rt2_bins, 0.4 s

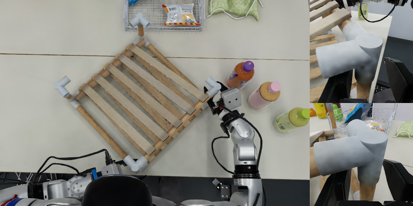R 356 -223 114, 89 40 -22, 40 -91 -3, 39. L 113 -15 121, 30 -93 -22, -95 -31 2, 39. Camera 75 -54 947, 26 0 -96, 1 -100 0

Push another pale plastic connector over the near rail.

0 89 123 132 126 128 135 131 128 168 133 127 128 139 131
